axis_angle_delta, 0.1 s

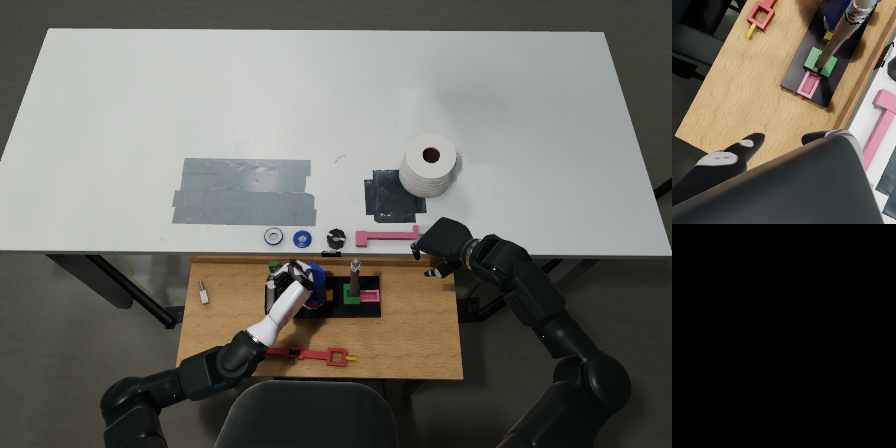R 464 -196 175, -18 33 -93, 87 49 1, 29, tips -17 89 194, -10 133 186, -19 101 133, -40 110 125, -61 122 120. L 453 82 186, 89 20 -41, 29 -94 17, 21, tips 61 99 162, 52 154 157, 50 112 118, 72 114 107, 94 120 97. Camera 77 -37 1145, 44 2 -90, 5 -100 0

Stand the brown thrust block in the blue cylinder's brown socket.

right position: 0.0 0.0 0.0; gripper: 3.4; thumb: 0.0 0.0 0.0; index: 0.0 -0.1 0.0
left position: 1.0 -2.5 -1.2; rotation: 0.63 -0.52 -0.57 9.4; gripper: 0.0; thumb: 0.0 0.0 0.0; index: 0.0 0.0 0.0; middle: 0.0 0.0 0.0; ring: 0.0 0.0 0.0
